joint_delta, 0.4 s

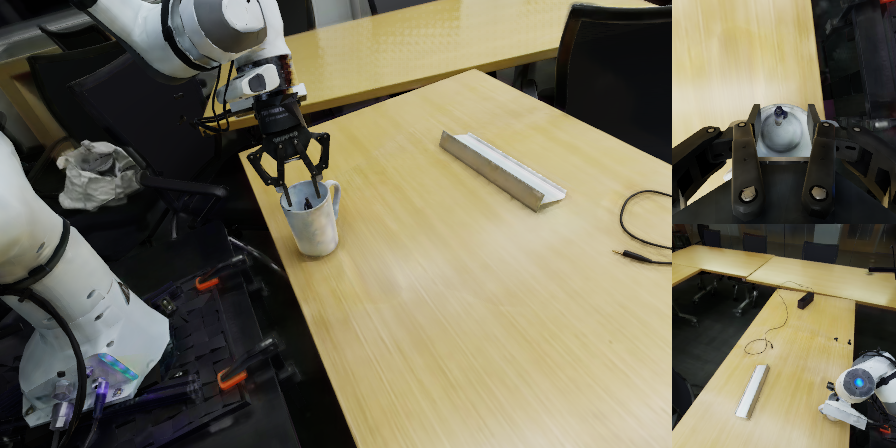R joints 14 -5 5 -153 -28 131 139, 355 53 147, -8 -40 -91, -98 17 1, 44. Camera 255 -492 556, 19 72 -66, 90 -40 -18

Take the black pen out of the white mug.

R499509500503483505506501
